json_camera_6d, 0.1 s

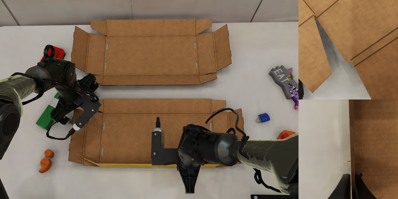R 95 175 819, 0 38 92, 1 -92 38, 3. L -208 23 911, 2 39 92, -60 75 -30, 100. Camera 857, -2 -40 -92
{"right": {"position": [0.095, 0.175, 0.819], "rotation": [-1.000, -0.008, 0.005, 0.010, -0.923, 0.384], "gripper": 0.003}, "left": {"position": [-0.208, 0.023, 0.911], "rotation": [0.803, 0.542, -0.247, -0.595, 0.745, -0.300], "gripper": 0.100}}

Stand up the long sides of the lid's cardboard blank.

{"right": {"position": [0.100, 0.182, 0.827], "rotation": [-1.000, 0.002, 0.028, 0.009, -0.917, 0.399], "gripper": 0.000}, "left": {"position": [-0.189, 0.018, 0.913], "rotation": [0.671, 0.697, -0.253, -0.742, 0.628, -0.237], "gripper": 0.100}}
